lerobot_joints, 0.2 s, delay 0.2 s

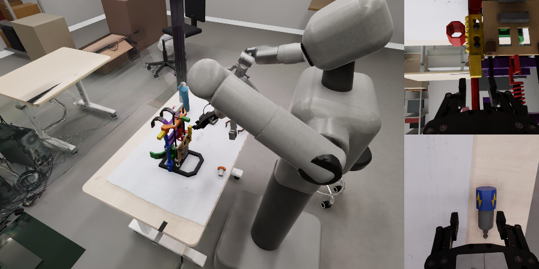R joints 58 71 -77 -67 71 50 18, 463 -518 70, 32 7 -94, 11 -99 -4, 49. L joints -113 -5 124 -106 19 33 -67, 436 -36 207, 71 5 -70, -6 100 1, 28. Camera 95 614 844, 32 -65 -69, -90 -44 0
{"right_j1.pos": 58.3, "right_j2.pos": 71.2, "right_j3.pos": -76.8, "right_j4.pos": -66.6, "right_j5.pos": 71.4, "right_j6.pos": 50.1, "right_j7.pos": 17.9, "right_grip.pos": 71, "left_j1.pos": -112.5, "left_j2.pos": -4.8, "left_j3.pos": 124.3, "left_j4.pos": -106.3, "left_j5.pos": 18.9, "left_j6.pos": 33.0, "left_j7.pos": -66.8, "left_grip.pos": 39}

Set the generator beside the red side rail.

{"right_j1.pos": 58.7, "right_j2.pos": 70.7, "right_j3.pos": -77.2, "right_j4.pos": -65.2, "right_j5.pos": 69.9, "right_j6.pos": 49.9, "right_j7.pos": 18.0, "right_grip.pos": 72, "left_j1.pos": -112.5, "left_j2.pos": -4.8, "left_j3.pos": 124.3, "left_j4.pos": -106.3, "left_j5.pos": 18.9, "left_j6.pos": 33.0, "left_j7.pos": -66.8, "left_grip.pos": 40}
